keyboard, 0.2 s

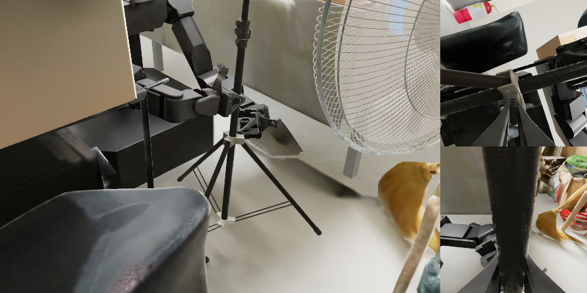R 57 584 1104, 77 24 59, 61 -3 -79, 21. L 63 718 1127, -48 -14 -87, -20 -95 26, 10. Camera 394, 0 56 83, 100 0 0

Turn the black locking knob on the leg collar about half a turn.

R> a2 x21 L> k9 q2 l17 x10
